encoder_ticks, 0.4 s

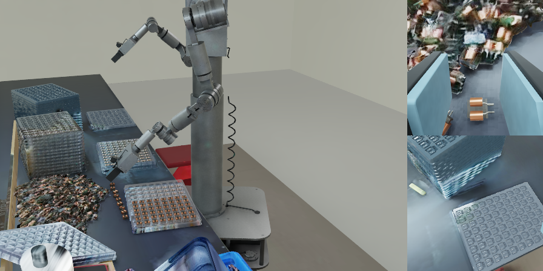R joints 122 -86 71 101 -3 -87 -161, 528 -414 404, 72 -3 -69, -1 -100 3, 82. L joints -75 -95 109 -63 79 32 -89, 398 389 64, 68 22 -70, 22 -97 -9, 28. Torso joints 176. Base. Camera -65 2133 885, 4 -94 -34, -100 -4 0
3437,1067,2852,3201,2019,1055,216,82,1192,967,3288,1334,2948,2411,1033,28,176,0,0,2048

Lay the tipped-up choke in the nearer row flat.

3437,1067,2852,3201,2019,1055,216,82,1280,1019,3290,1219,2895,2434,1052,28,176,0,0,2048
